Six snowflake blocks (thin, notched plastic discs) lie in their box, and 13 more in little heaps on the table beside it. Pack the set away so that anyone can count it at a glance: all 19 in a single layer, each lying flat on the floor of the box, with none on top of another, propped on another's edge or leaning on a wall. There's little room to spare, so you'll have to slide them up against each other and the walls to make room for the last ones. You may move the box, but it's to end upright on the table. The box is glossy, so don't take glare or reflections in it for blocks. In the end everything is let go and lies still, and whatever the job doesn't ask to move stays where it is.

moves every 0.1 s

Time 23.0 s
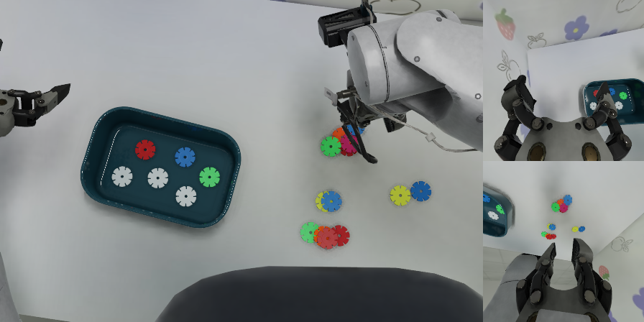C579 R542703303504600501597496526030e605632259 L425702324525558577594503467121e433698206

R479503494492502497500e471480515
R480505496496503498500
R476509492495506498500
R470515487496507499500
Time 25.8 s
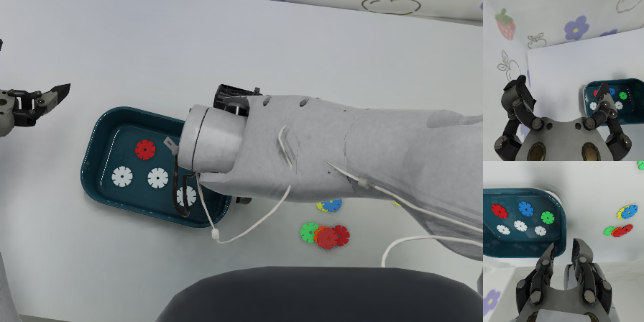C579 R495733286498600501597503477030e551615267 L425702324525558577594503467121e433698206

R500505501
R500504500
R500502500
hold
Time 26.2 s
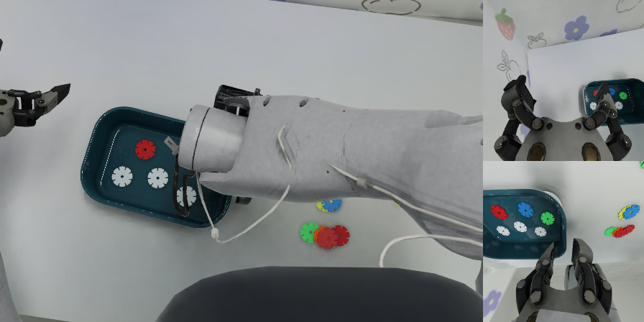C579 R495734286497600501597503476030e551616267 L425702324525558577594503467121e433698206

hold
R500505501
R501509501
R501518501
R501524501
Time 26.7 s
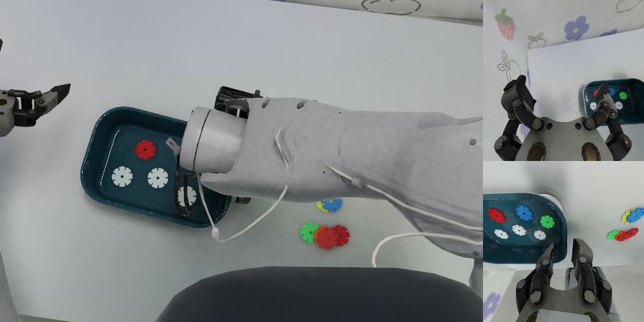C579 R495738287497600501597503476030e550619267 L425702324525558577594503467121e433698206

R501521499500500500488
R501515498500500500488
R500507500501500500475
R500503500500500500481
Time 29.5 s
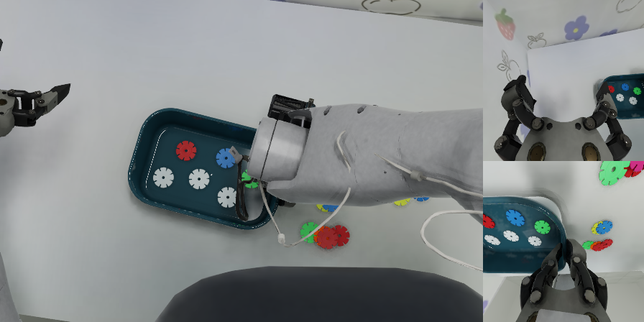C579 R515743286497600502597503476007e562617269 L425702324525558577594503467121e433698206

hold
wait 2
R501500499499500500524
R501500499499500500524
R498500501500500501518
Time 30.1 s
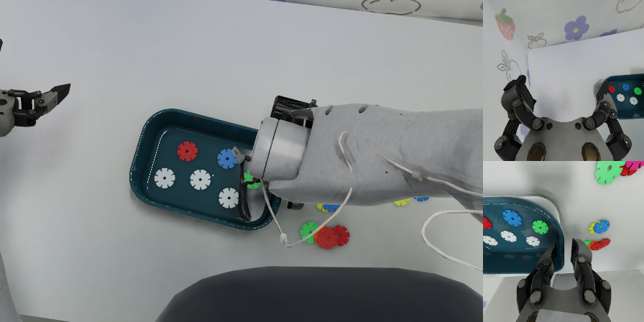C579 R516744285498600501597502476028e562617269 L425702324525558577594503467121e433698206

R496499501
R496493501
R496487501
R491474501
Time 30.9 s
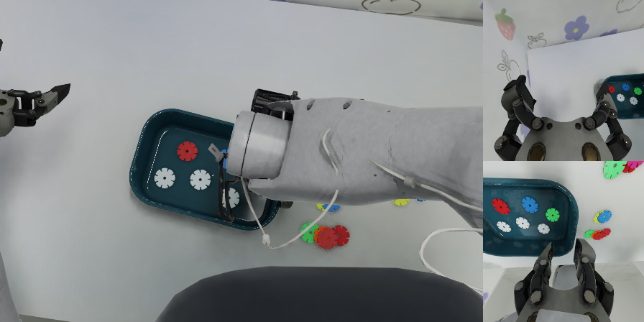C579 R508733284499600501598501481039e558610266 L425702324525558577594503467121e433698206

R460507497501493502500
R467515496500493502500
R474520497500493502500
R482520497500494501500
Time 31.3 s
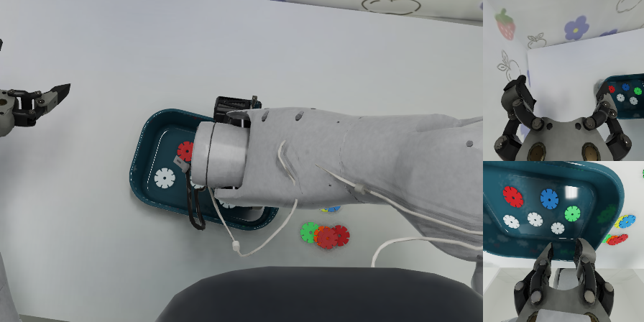C579 R498739284498600501600502491040e550617267 L425702324525558577594503467121e433698206

R487519498500496501500
R489516499500497501500e498521503
R491514500e501520503
R490510498499499502500
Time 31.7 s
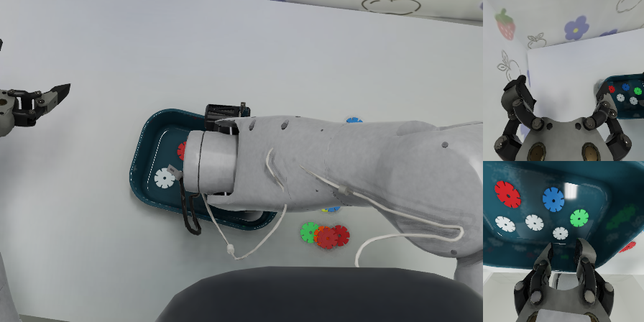C579 R496746283499600501600502495040e548624267 L425702324525558577594503467121e433698206

R492508500
R493507500
R495507500
R495503501e503508502
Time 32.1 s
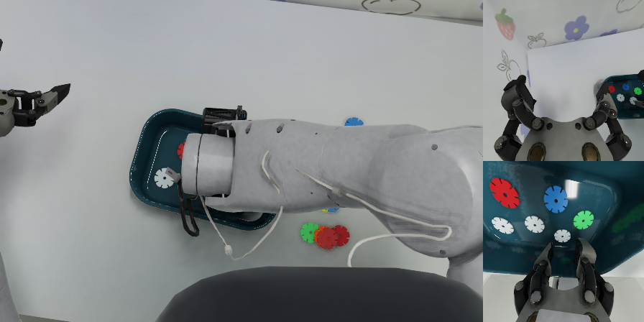C579 R495749283499600501600502496040e547627268 L425702324525558577594503467121e433698206

R495503502501499501500e504508502
R493504501
R494505500
R495505501
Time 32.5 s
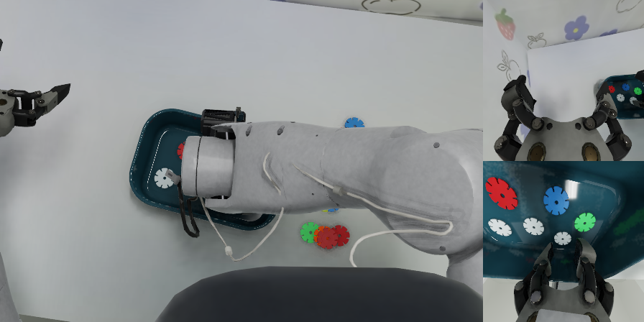C579 R495751283498600501600502496040e547630268 L425702324525558577594503467121e433698206

R496502501
R496500501
R495499501
R495499501
R496499501
R496499502
R496499502
R496499501
R496499501
R496499501
R496499501
R496499501
R496499501
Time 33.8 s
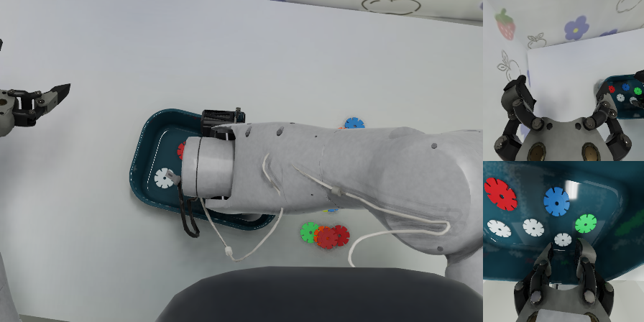C579 R494751283498600501600502496040e547630268 L425702324525558577594503467121e433698206

R496499501
R497499501
R498499500
R498499499
R498499499
R498500499
R498500499
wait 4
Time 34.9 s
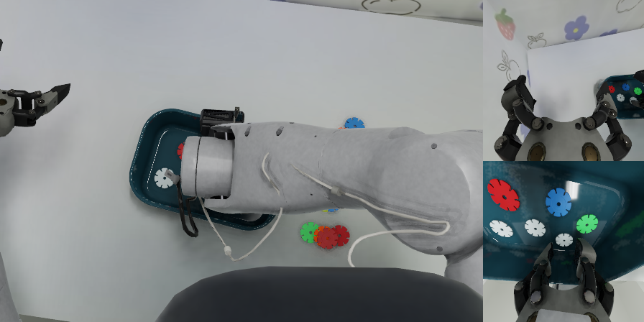C579 R494751283498600501600503496040e547630268 L425702324525558577594503467121e433698206

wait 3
R500502500
R501505500
R502507500
R503505501
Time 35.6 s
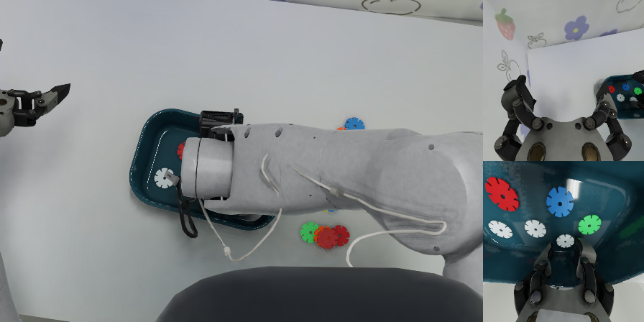C579 R493753283497600501600503496040e547632268 L425702324525558577594503467121e433698206

R503505501
R502506501
R502506500e504508501
R502504500e505506501
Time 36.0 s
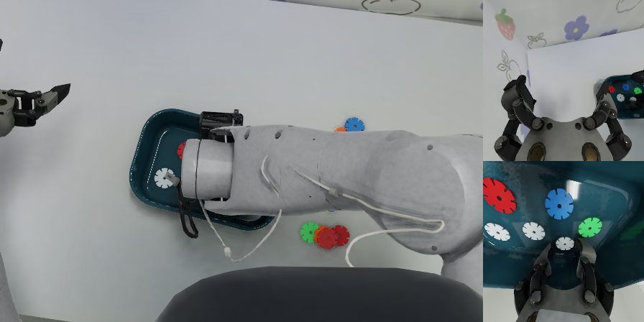C579 R493754283497600502600503496040e547633268 L425702324525558577594503467121e433698206

R502502500
R502502500
R502502500
R502502500
R502502500
R502502500
R503502500
R502501500500500500481
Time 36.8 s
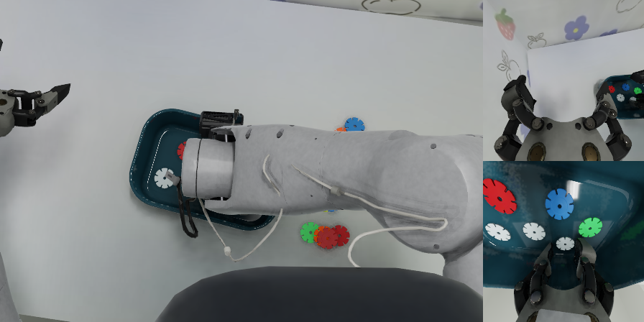C579 R493754283497600501600503496037e548634268 L425702324525558577594503467121e433698206

R502501500500500500481
R502501499500499500488
R502501499500499500492
R503497500499500500492
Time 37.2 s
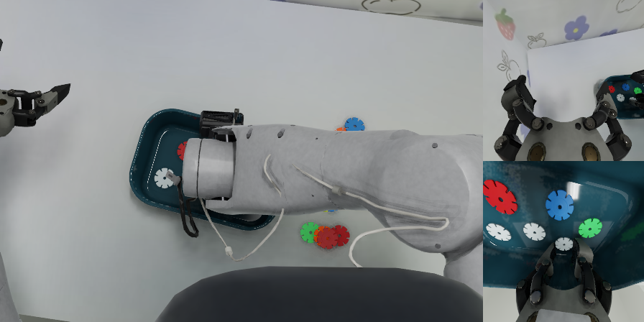C579 R493754283496600501600504496030e548634268 L425702324525558577594503467121e433698206

R503494501499500499492
R503495504
R502497505
R503500506
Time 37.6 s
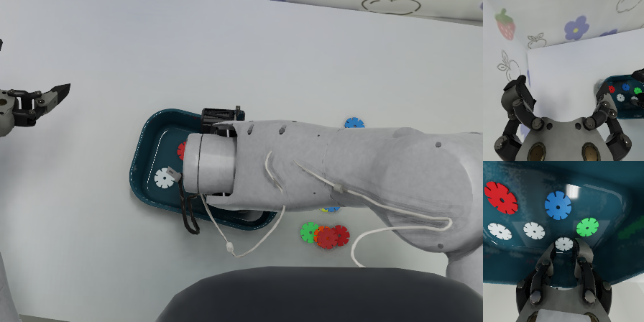C579 R494753284497600500600503496030e548633268 L425702324525558577594503467121e433698206

R504501507
R504503506
R504505504
R503504502
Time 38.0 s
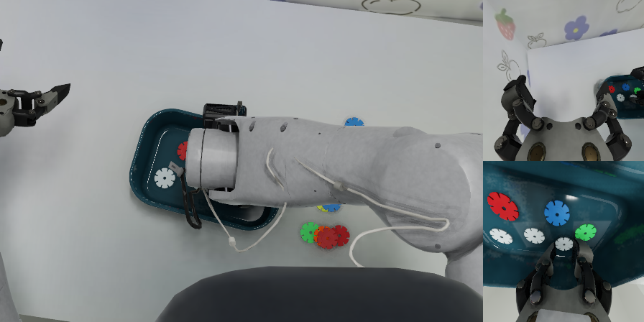C579 R495753286497600501600503496030e548633268 L425702324525558577594503467121e433698206

R502502501
hold
R502501500
R503501500
R503501500
R502501500
R503500500
R503500500
R503501500
R502501500
R502501501
R502501500
R502500500
R503500500
R502500500
R502500500
R502500501
R502500501
R502500501
R502500501
R502500501
R502501501
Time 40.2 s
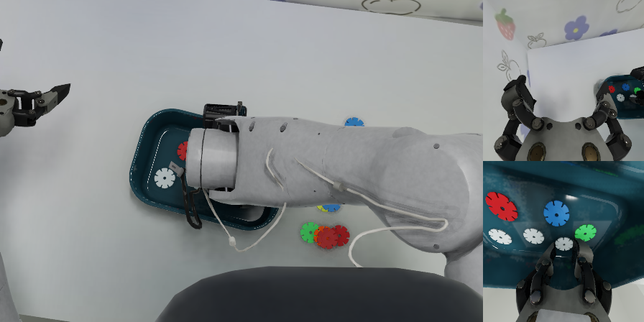C579 R495754286497600501600503496030e548633268 L425702324525558577594503467121e433698206

hold
hold
hold
hold
R501500500500500500514
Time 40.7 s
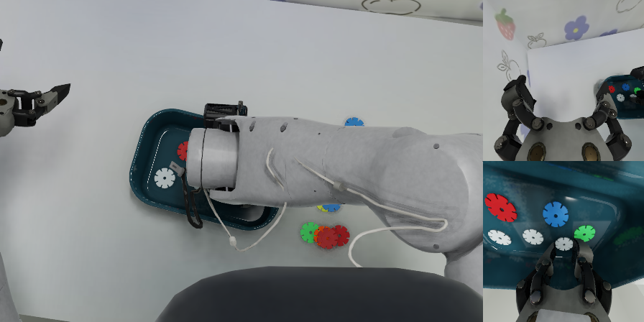C579 R495754286497600501600503496031e548633268 L425702324525558577594503467121e433698206

hold
R500500500
R500499499500500500492
R499495503502500500490
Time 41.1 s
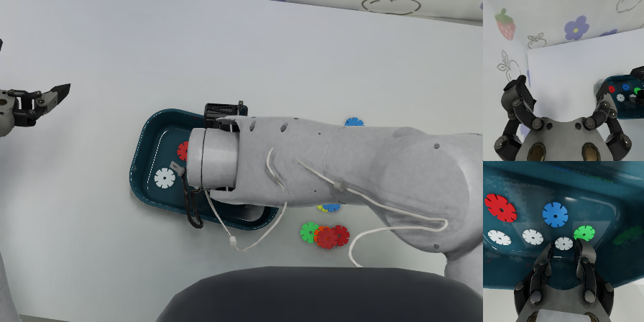C579 R495754286498600502600503496037e548633268 L425702324525558577594503467121e433698206

R498492506503500500494
R496491511505500501500
R495493515507500501500
R495496514507500500507
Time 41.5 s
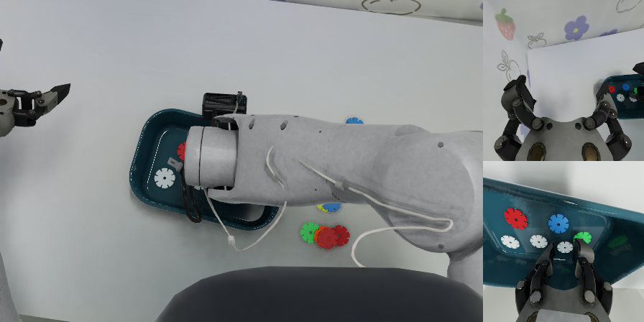C579 R495751292498600510600502496035e548632268 L425702324525558577594503467121e433698206

R495497512506500500507
R495498510504500501500
R496499508504500501500
R497499508504500500500
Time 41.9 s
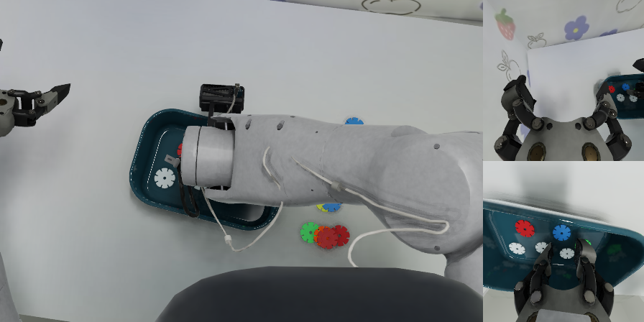C579 R494750296498599517600503497040e548632268 L425702324525558577594503467121e433698206

R497499505
R497500503e502504501
R498500504502500500500e503504501
R497500504503500501500
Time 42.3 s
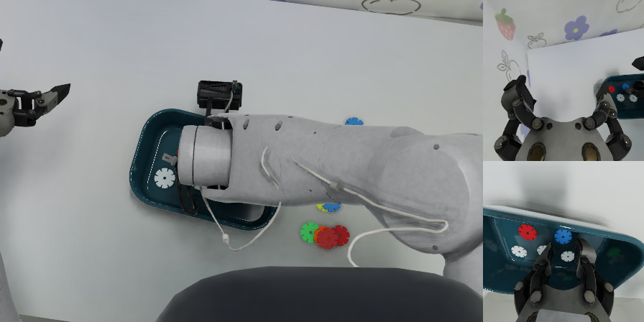C579 R493750298499598520600502497040e548633268 L425702324525558577594503467121e433698206

R498500504
R498502502502500501500
R498501502
hold
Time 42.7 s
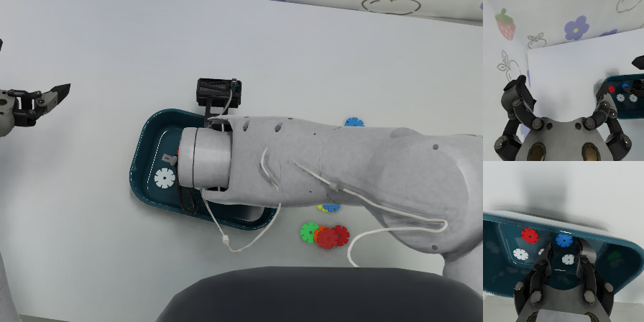C579 R493751300498597523600503497040e548634268 L425702324525558577594503467121e433698206

hold
hold
R500504498
R500508497
R501510499
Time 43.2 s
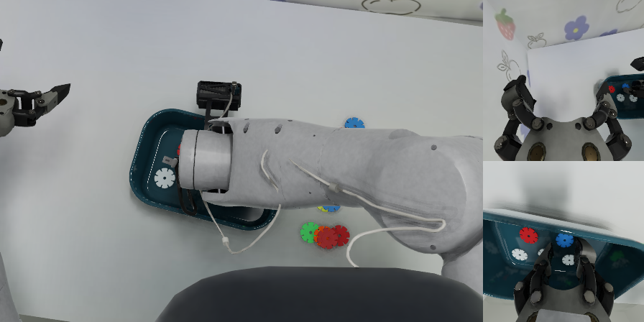C579 R493753299498598522600503497040e547635268 L425702324525558577594503467121e433698206

R501509501
R500505501500500499481
R500502500499500499481
R500501499500500500488
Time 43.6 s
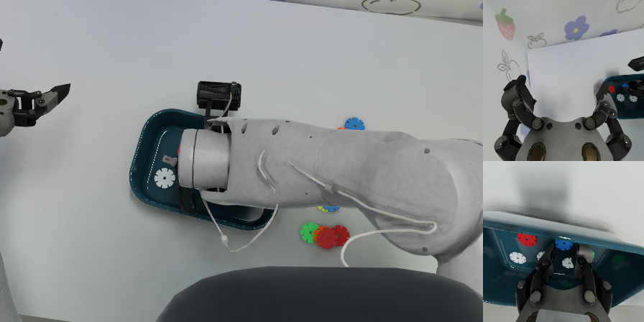C579 R493754300498598522600503497029e547636268 L425702324525558577594503467121e433698206

R501501499500500500492
R501498497500500500492
R501494496499500500492
R500494494
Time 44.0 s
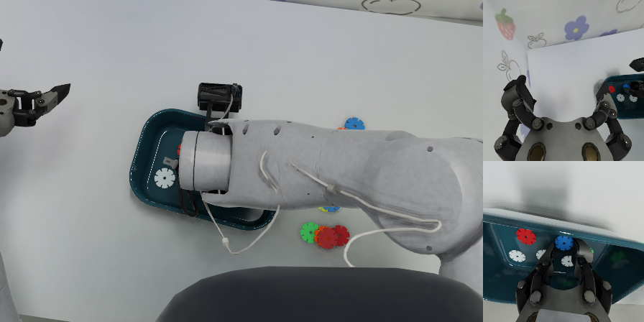C579 R493753299498598522600503497029e547635268 L425702324525558577594503467121e433698206

R500496494
R500499493
R500500494
R500500494
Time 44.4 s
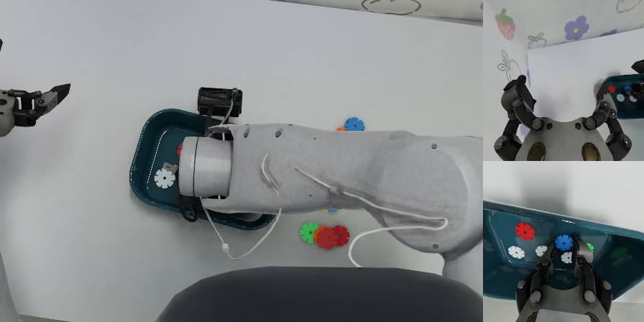C579 R493753296498598522600503497029e548635268 L425702324525558577594503467121e433698206

R500501493
R500502494
R500504495
R499503497
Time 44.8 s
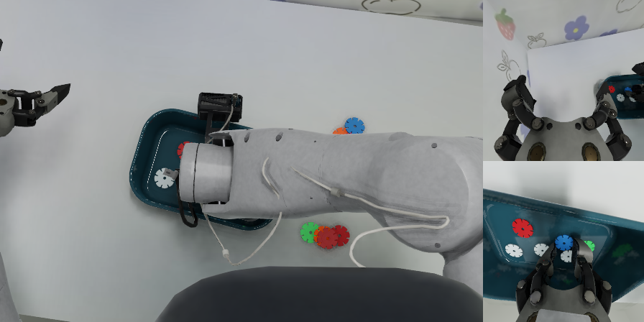C579 R493754295498598522600503497029e548635268 L425702324525558577594503467121e433698206

R499501498
hold
hold
R500500500500500500514
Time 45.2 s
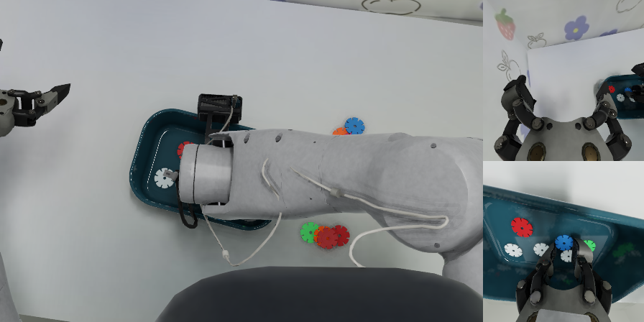C579 R493754294498598521600503497031e548635268 L425702324525558577594503467121e433698206

R500500500501500500505
R500499500
hold
R497496499498500500500
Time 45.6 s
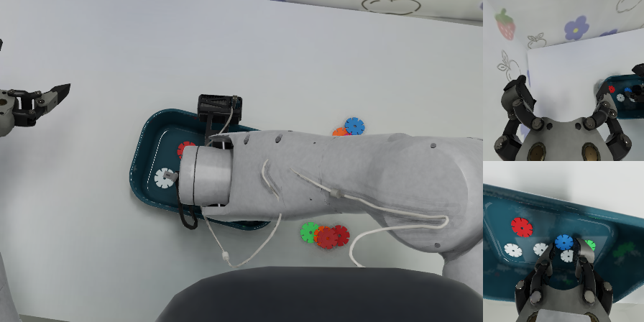C579 R493754294498598521600502497034e548635268 L425702324525558577594503467121e433698206

R494492499497500500500
R488491499495500500500
R484493497494499501500
R484495499495499501506
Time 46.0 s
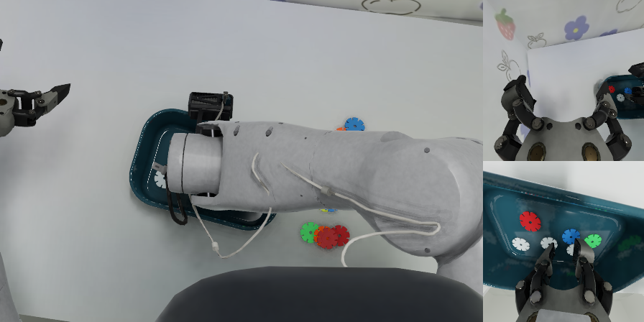C579 R489751292498599513600503497035e545634267 L425702324525558577594503467121e433698206

R487497499495500500506
R489498499496500500500
R491500499496500500500
R493500498497500500500
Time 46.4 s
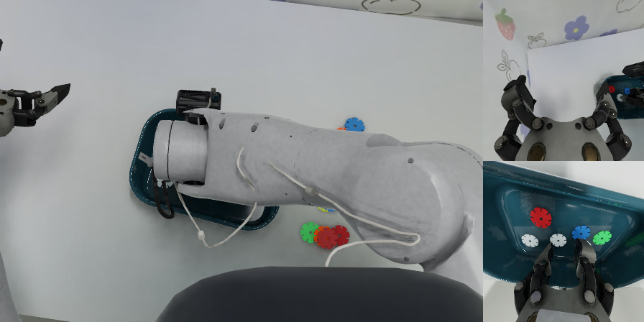C579 R484750292497600507600503496040e542635266 L425702324525558577594503467121e433698206

R495500499498500500500
R495500498497500500500
R495501500497500499500
R495502500
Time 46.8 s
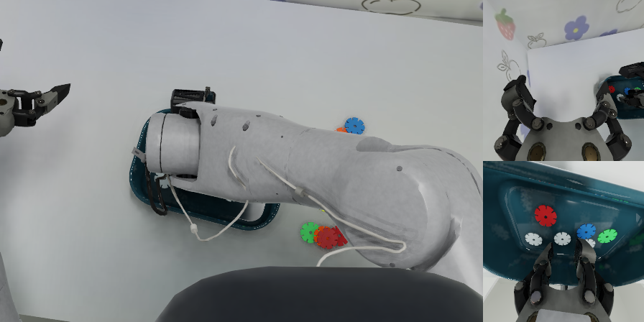C579 R482750291497600502600503496040e539637265 L425702324525558577594503467121e433698206

R495502500498500500500
R498502499
hold
hold
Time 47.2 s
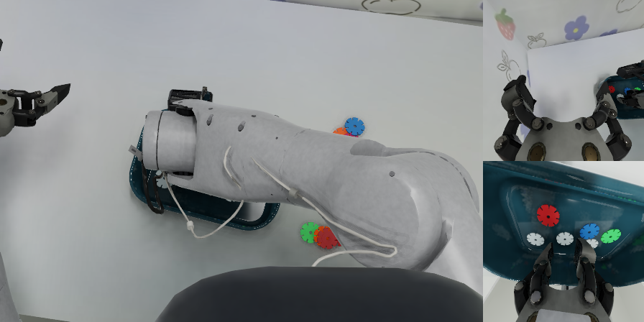C579 R481751291497600500600503496040e538638264 L425702324525558577594503467121e433698206

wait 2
R500504500
R501508500
R501509500
R501508500
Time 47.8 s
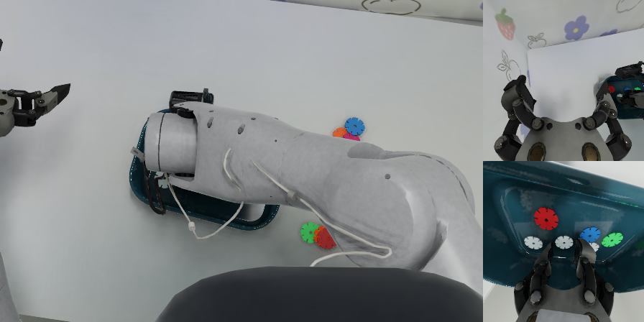C579 R482753291497600501600503496040e538640264 L425702324525558577594503467121e433698206

R500505499500500500481
R500502499500500500481
R500501499500500500488e504505501
R500501499500500500492e504506501
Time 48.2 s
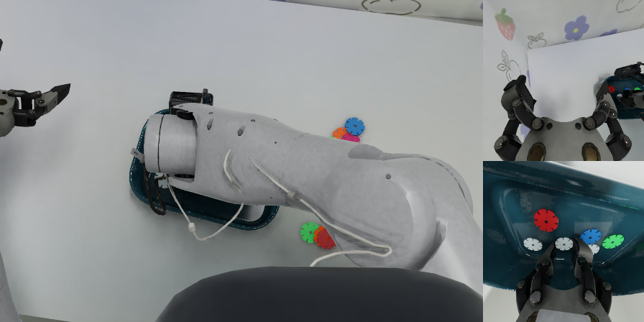C579 R482754291497600501600503496030e538641264 L425702324525558577594503467121e433698206

R498497498500498500492
R497494498500496500492
R494494498500494500490
R494497500500493500490
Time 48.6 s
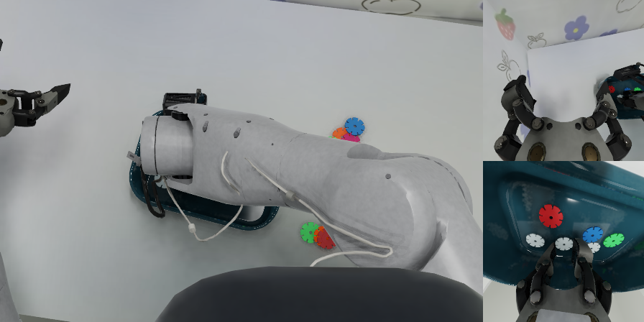C579 R480753290497600501600503503030e537640264 L425702324525558577594503467121e433698206

R496499500500495500490
R496500501500496500490
R495501501500494500490e499507498
R496501500500495500490e501508499
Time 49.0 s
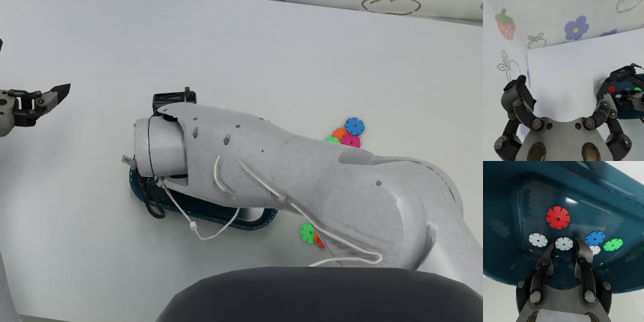C579 R479753291497600501599503511030e536641263 L425702324525558577594503467121e433698206

R495502497499498501490
R496503499500497500490
R497502499
hold
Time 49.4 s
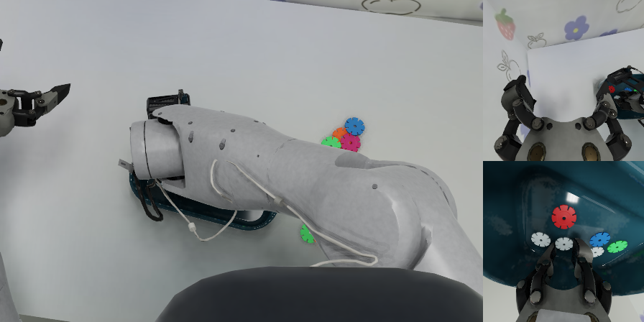C579 R477754290497600501599503514030e535642262 L425702324525558577594503467121e433698206

hold
hold
R501500500500500500514
hold
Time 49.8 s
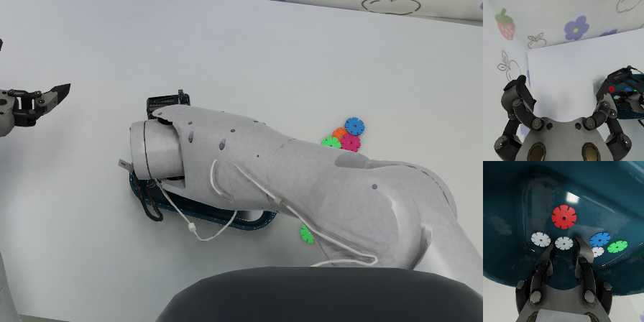C579 R477754290497600501599503514037e535642262 L425702324525558577594503467121e433698206

hold
R500500500500500500492
R499496503501500500491
R499492506502500501494e508500504
